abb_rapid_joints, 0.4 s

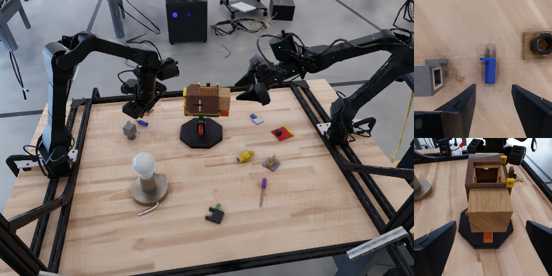R joints -22 64 37 -4 -12 -5, 105 -126 192, 15 86 -49, 98 -18 -1, 72. L joints 31 111 80 -64 -13 -113, 204 197 62, 15 20 -97, 81 -59 0, 36. Camera -659 95 726, 72 -11 -69, -15 -99 0
T_ROB_R: MoveAbsJ [-22.1,64.0,37.3,-4.0,-11.8,-5.3], vmax, fine, tool0;
T_ROB_R: g_MoveTo 71.8;
T_ROB_L: MoveAbsJ [31.4,110.9,79.7,-63.8,-13.1,-113.5], vmax, fine, tool0;
T_ROB_L: g_MoveTo 35.5;

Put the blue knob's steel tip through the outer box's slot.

T_ROB_R: g_MoveTo 72.1;
T_ROB_L: MoveAbsJ [31.6,111.8,79.5,-63.8,-13.3,-113.5], vmax, fine, tool0;
T_ROB_L: g_MoveTo 34.4;
